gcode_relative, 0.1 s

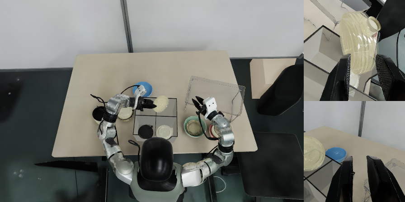R 338 -169 314, 81 58 -13, 59 -81 7, 17. L 333 28 265, 15 -91 -38, -83 -33 45, 30. Camera -122 11 1078, 50 3 -86, 5 -100 -1

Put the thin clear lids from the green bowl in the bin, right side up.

T1 G91 G1 X4.3 Y-4.1 Z3.5 A-0.7 B2.6 C-0.2 S17.7
T2 G91 G1 X3.0 Y8.1 Z-6.8 A3.9 B-0.1 C0.2 S0.0
